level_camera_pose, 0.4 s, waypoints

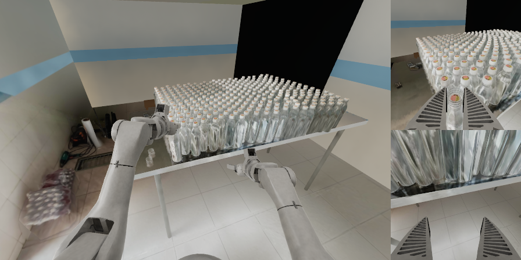R 242 648 624, -1 66 76, 100 0 2, 119. L -113 427 703, 17 47 87, 98 0 -19, 37. Base. Camera 675, 0 55 84, 100 1 0
R561662406499566576600500502119 L472607426517547587598500481037 B500500500

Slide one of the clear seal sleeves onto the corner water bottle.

L472608426517547587598500481036
